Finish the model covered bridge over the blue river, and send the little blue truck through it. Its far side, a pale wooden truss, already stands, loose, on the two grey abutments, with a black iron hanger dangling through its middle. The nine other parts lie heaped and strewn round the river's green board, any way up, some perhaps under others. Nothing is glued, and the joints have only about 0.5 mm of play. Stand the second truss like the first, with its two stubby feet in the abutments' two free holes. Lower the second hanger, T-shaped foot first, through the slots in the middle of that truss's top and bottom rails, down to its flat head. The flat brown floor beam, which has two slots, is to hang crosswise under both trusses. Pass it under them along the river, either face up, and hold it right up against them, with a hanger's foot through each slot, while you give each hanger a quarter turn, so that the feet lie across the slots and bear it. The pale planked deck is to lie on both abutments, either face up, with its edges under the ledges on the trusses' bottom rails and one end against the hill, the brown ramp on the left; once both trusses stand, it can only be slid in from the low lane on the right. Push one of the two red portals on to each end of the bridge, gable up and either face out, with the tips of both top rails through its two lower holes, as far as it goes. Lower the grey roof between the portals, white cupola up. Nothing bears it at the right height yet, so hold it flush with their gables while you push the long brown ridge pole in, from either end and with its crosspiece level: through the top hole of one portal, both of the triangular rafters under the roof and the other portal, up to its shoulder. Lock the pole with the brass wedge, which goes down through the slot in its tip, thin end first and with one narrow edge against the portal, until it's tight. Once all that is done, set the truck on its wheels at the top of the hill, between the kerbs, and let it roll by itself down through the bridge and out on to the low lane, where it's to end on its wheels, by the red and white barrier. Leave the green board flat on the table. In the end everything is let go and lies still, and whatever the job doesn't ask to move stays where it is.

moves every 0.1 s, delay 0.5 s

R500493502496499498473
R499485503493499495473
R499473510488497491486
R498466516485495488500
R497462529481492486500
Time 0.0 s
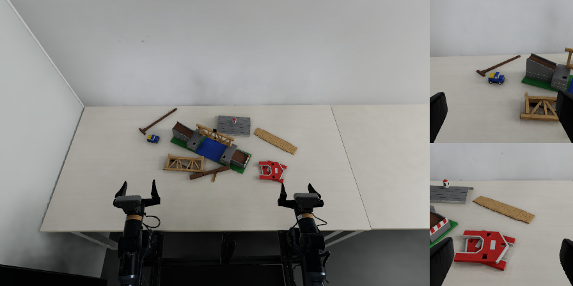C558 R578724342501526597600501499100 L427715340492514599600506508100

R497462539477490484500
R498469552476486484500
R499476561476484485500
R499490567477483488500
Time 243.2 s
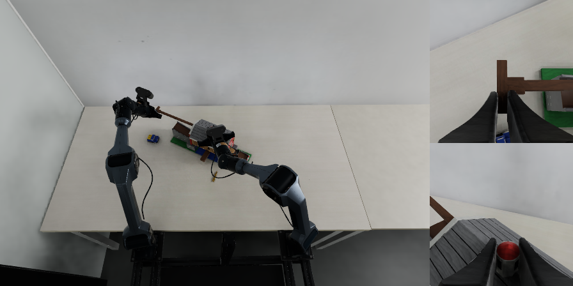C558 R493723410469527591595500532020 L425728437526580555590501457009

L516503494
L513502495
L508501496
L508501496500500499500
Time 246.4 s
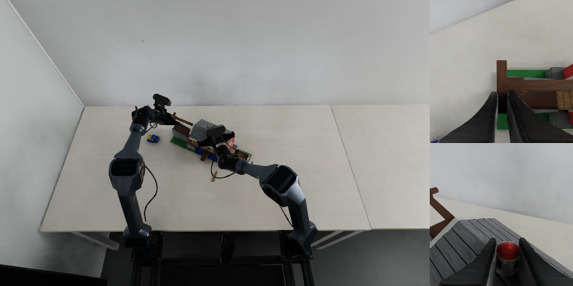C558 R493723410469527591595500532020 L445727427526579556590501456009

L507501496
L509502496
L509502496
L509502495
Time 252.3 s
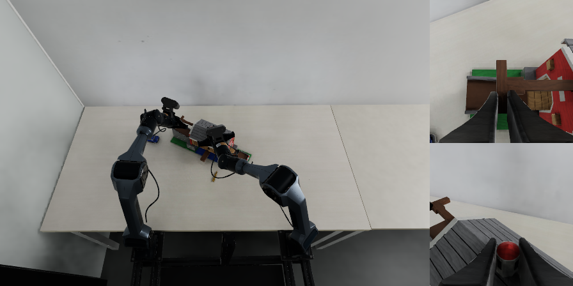C558 R493723410469527591595501531020 L455728422529579554590497456009

L504500498
L503500499
hold
hold
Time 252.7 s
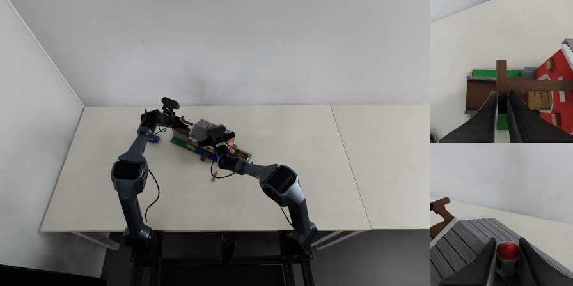C558 R493723410469527591595501532020 L455728422528579554590498456009

hold
hold
L500500500500500500514
hold
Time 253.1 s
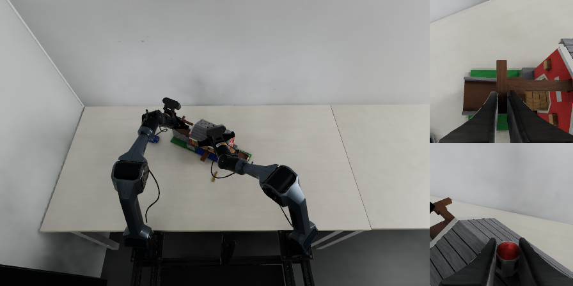C558 R493723410470527591595500532020 L456728422528579554590498456009

L498500500500500500496
L495499502500499499495
L496499501500499500495
L497499501
L497499501
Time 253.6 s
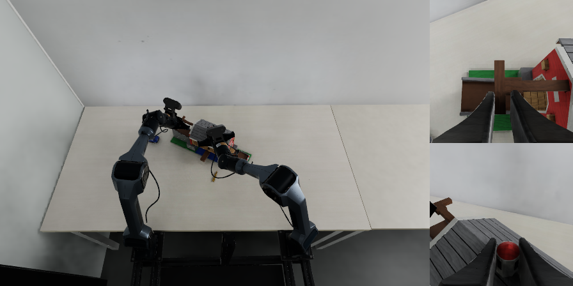C558 R493723410469527591595500532020 L458728422529579554589498455018

L498499501
L498500501
L498500501
L497502500
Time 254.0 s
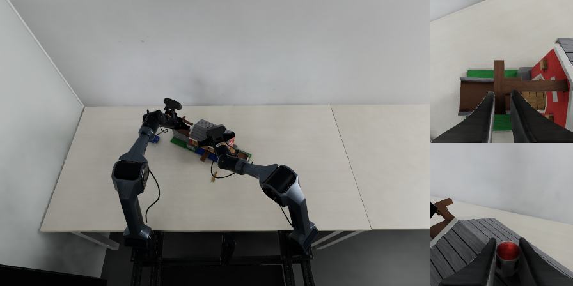C558 R493723410469527591595500532020 L457728422529579554589498455014

L496504500
L495506499
L495507499
L499505498
L503501499
L503499500
L505497500
L507497499
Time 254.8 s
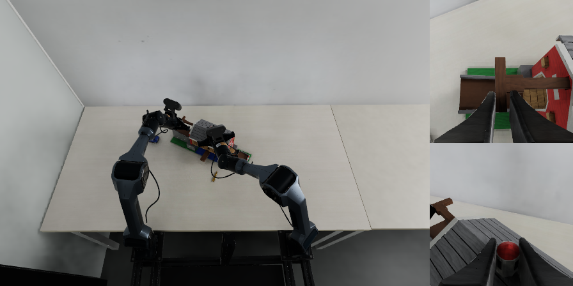C558 R493723410469527591595500532020 L457729421529580553589498455013

L510497498
L511497497
L509497498
L505496500
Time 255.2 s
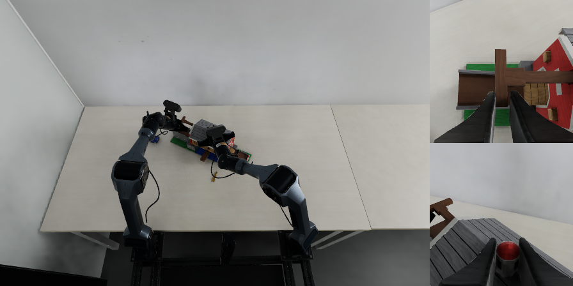C558 R493723410469527591595500532020 L457731420528580552589497455013

L503495501503500500500
L504495501503500500500
L504496501503500501500
L505495500503500501500
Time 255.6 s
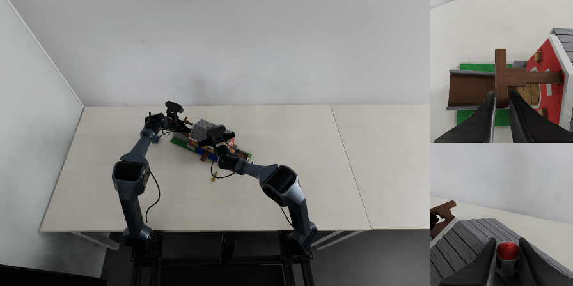C558 R493723410469527591595501532020 L460731419529580552589496455013

L504495501503500500500
L503495501503501500500
L502495501503501500500
L502495501
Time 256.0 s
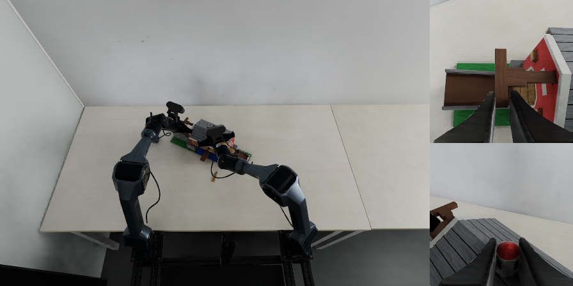C558 R493723410469527591595501532020 L460731419529580552589496455013

L502495502
L502496502
L502496502
L502496502
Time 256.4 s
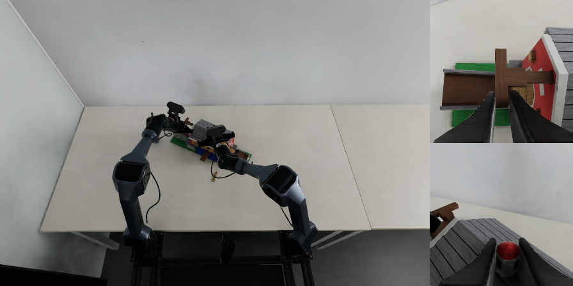C558 R493723410469527591595501532020 L461731418529580552589496456013

L501496502
L500497502
L498499501
L498500501
